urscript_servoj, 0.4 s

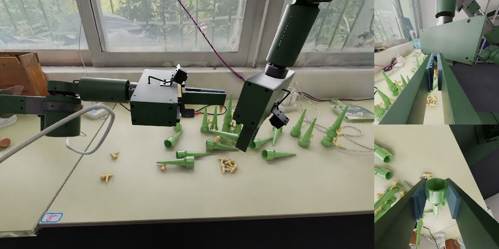R joints 45 74 -9 -98 -46 -80 27, 437 -126 127, 1 15 -99, -79 61 8, 27. L joints -20 62 4 -119 -50 3 -58, 450 -58 226, 6 -99 -10, -100 -6 0, 6. Torso joints 371. Base. Head 0 35. Camera 131 -2 377, 83 1 -56, 1 -100 -1
servoj([0.7870, 1.2984, -0.1550, -1.7163, -0.7992, -1.4028, 0.4666]) # right
rq_move(176) # right
servoj([-0.3484, 1.0786, 0.0762, -2.0710, -0.8780, 0.0546, -1.0066]) # left
rq_move(238) # left
set_torso([0.371])
set_base([0.000, 0.000, 0.0000])
set_head([0.0001, 0.6021])

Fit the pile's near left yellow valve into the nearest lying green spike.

servoj([0.7383, 1.2889, -0.0850, -1.7021, -0.8383, -1.4330, 0.2162]) # right
rq_move(255) # right
rq_move(247) # left
set_base([0.000, 0.000, 0.0003])
